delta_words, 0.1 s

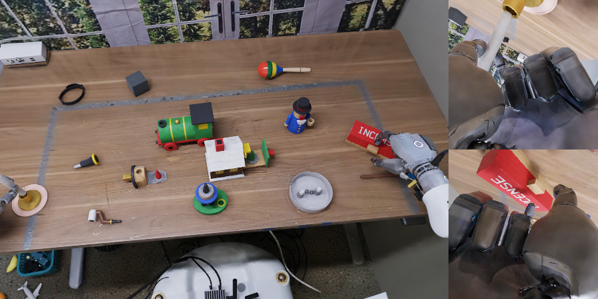R 426 812 465, -15 91 38, -28 33 -90, 38, tips -48 -145 227, -44 -192 228, -17 -148 123, 4 -150 118, 19 -160 112. L -534 780 353, 53 55 65, -79 2 62, 10, tips -63 150 220, -64 170 221, -34 144 125, -13 145 122, 3 153 113. Camera 879, 0 86 50, 100 0 0

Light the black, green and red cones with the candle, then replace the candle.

R right 0 open 2t500500500i500501500 L down 4 tipaway 0 close 10t500500500i500499500l500500500
